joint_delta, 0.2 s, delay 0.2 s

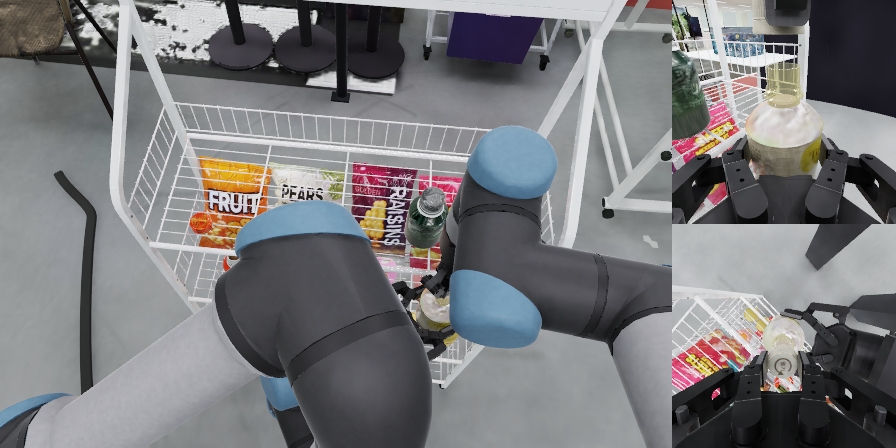R joints -184 -92 122 -120 -90 -232, 431 -150 404, -1 0 -100, -74 67 1, 30. L joints -238 -31 130 -264 -87 -1, 428 -151 285, 56 -78 -27, -81 -58 0, 62. Camera 145 -27 1071, 47 7 -88, 14 -99 -1

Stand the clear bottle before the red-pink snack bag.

R474537491468498491470 L474549467494545489460
